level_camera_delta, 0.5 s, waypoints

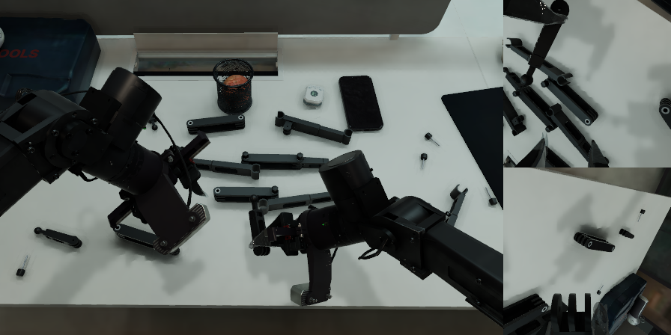R 11 582 219, -77 63 6, -62 -73 -27, 21. L -95 510 259, 46 88 9, -76 45 -48, 28. Camera 724, -1 85 52, 100 1 0

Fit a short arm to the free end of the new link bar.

R475490502530473516479 L538503495517556495501
